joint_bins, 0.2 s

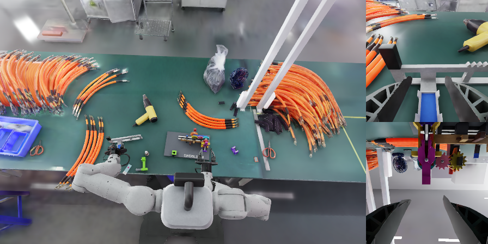R joints -88 -41 21 -117 -163 18 73, 374 -136 161, 100 -4 2, 4 100 1, 58. L joints -9 -17 76 -90 -110 -39 11, 432 512 64, 85 18 -49, 20 -98 -1, 58. Camera -104 26 1395, 48 0 -88, 3 -100 1

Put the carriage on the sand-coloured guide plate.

128 128 128 128 128 128 128 181 145 126 109 136 124 131 125 182
